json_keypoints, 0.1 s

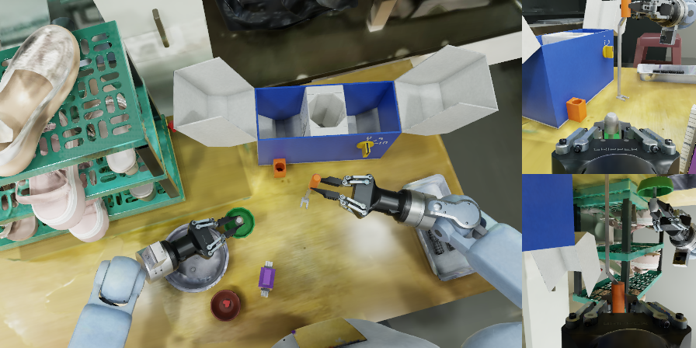R 370 -100 263, 47 88 7, -88 47 0, 18. L 364 75 113, 25 -90 -35, -97 -25 -4, 20. Camera 170 71 1178, 26 -7 -96, -26 -97 0
{"right": {"points": [313.5, -205.7, 254.4, 386.5, -108.9, 263.1, 353.0, -91.1, 263.1]}, "left": {"points": [333.8, 182.8, 155.1, 344.4, 69.5, 112.0, 382.8, 79.6, 113.4]}}

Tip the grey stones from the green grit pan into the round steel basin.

{"right": {"points": [313.7, -205.7, 254.5, 378.7, -104.8, 263.3, 361.0, -95.4, 263.4]}, "left": {"points": [348.6, 167.9, 148.0, 365.3, 56.4, 105.7, 384.8, 61.0, 106.1]}}
